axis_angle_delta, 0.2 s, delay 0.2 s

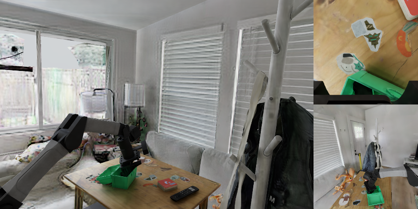R 525 115 27, 38 -4 -93, -50 -85 -17, 46. Camera -14 -719 502, 65 75 -12, 76 -65 5

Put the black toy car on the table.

position: 0.1 0.1 0.1; rotation: -0.94 -0.04 0.34 0.1; gripper: 3.6
